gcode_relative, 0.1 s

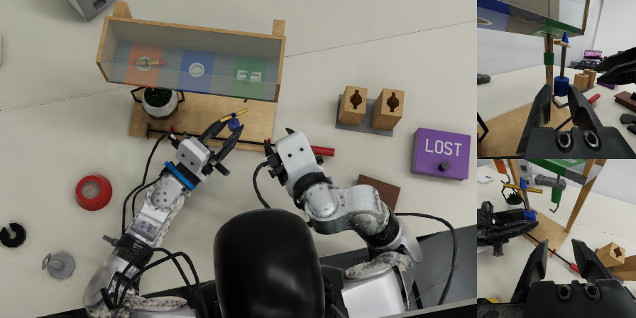R 279 -70 134, 86 22 -47, 32 -94 14, 35. L 321 -2 122, 62 -78 10, -78 -62 -2, 20. Camera -5 42 1085, 27 -4 -96, -16 -99 0

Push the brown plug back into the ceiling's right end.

T1 G91 G1 X0.2 Y-9.7 Z-8.0 A-0.6 B1.5 C0.0 S36.2
T2 G91 G1 X12.1 Y7.2 Z-0.7 A0.0 B0.2 C0.8 S0.0
